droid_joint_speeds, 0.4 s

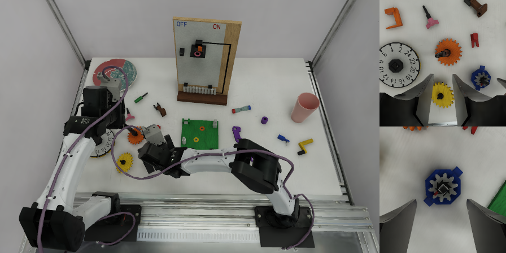R joints 72 121 83 -15 29 32, 210 151 50, 61 36 -71, 50 -86 0, 78. L joints -6 62 59 -42 -1 0, 288 283 203, 70 -6 -71, -9 -100 0, 29. Camera -169 18 962, 49 2 -87, 1 -100 -1

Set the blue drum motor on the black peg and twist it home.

[-0.06, 0.15, 0.06, 0.11, -0.04, -0.06, 0.13, 0.00, 0.00, 0.00, 0.01, -0.01, -0.01, 0.67]
